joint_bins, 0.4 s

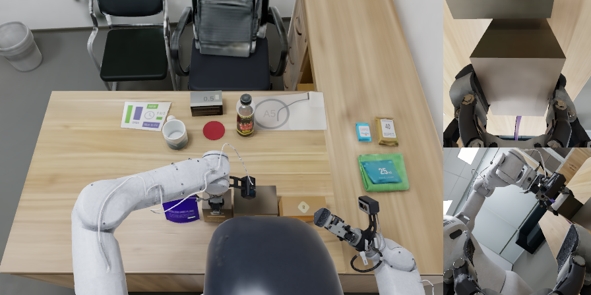R joints -99 -52 97 -92 49 -46 73, 334 -233 253, 36 87 34, 57 8 -82, 108. L joints -15 -74 29 -82 3 -26 -60, 429 72 134, 0 0 -100, -100 1 0, 70. Camera 67 32 1214, 46 2 -89, 1 -100 -2

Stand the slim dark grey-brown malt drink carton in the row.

128 128 128 128 128 128 128 231 128 128 128 129 128 127 129 230
